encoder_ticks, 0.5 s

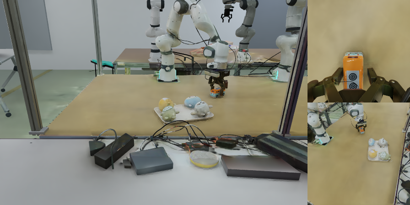R joints 40 22 -2 -129 0 150 93, 419 332 16, -2 -1 -100, -81 -59 2, 65. Camera 1964 -117 550, -93 0 -36, 0 100 0
2506,2296,2026,580,2052,3753,3108,65

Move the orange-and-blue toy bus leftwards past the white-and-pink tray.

2512,2286,2019,578,2049,3750,3112,65
